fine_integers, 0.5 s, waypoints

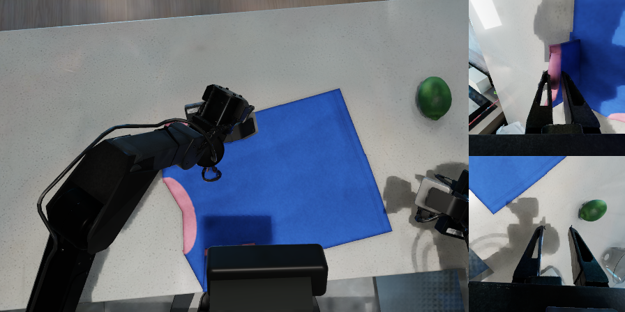R 294 -317 172, 54 20 -81, 81 -36 46, 29. L 452 92 65, 52 9 -85, -83 -18 -53, 12. Camera 141 30 1014, 25 0 -97, -1 -100 0
29434,-31729,17213,23029,16683,8734,2894,45199,9182,6518,-20785,16886,-4960,1160

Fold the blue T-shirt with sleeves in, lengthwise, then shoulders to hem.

29433,-31729,17210,23025,16683,8730,2998,42100,7882,5879,-19781,14947,-6704,0
